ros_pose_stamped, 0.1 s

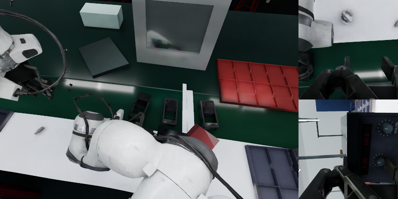R 363 -22 176, -5 -99 -10, 2 10 -99, 63. L 393 391 374, 5 -1 -100, 6 100 0, 55. Camera 115 -14 849, 55 8 -83, 14 -99 0
right_pose: {position: {x: 0.3634, y: -0.0224, z: 0.1762}, orientation: {x: -0.026, y: -0.741, z: 0.670, w: 0.010}}
right_gripper: {position: 0.0632}
left_pose: {position: {x: 0.3934, y: 0.3909, z: 0.3739}, orientation: {x: 0.031, y: 0.999, z: -0.003, w: 0.026}}
left_gripper: {position: 0.0552}

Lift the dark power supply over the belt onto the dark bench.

right_pose: {position: {x: 0.3591, y: -0.0312, z: 0.2201}, orientation: {x: -0.017, y: -0.710, z: 0.704, w: 0.019}}
right_gripper: {position: 0.0444}
left_pose: {position: {x: 0.3935, y: 0.3908, z: 0.3741}, orientation: {x: 0.032, y: 0.999, z: -0.003, w: 0.026}}
left_gripper: {position: 0.0548}
